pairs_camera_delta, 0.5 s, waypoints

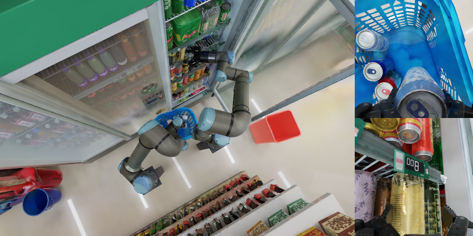R 54 -422 1223, -91 -15 38, -24 95 -20, 77. L -18 98 1641, -5 24 97, 0 97 -24, 66. Camera 2397, 0 -21 -98

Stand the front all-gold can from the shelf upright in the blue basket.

R: position x=-31 y=-27 z=+6 rotation rx=-0.1 ry=-0.1 rz=+0.1 grip=+1 | L: position x=-3 y=+11 z=+43 grip=-41
